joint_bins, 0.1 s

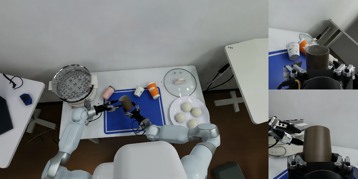R joints -20 50 -69 94 52 29 34, 496 22 134, 81 57 -15, 56 -82 -10, 74. L joints 46 -52 -3 -82 -55 33 48, 496 68 172, 30 -92 -26, -66 -39 64, 90. Camera 66 -16 1313, 42 -2 -91, -9 -100 -1

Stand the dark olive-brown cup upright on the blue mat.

128 128 128 128 128 128 128 178 123 127 136 131 125 125 124 255
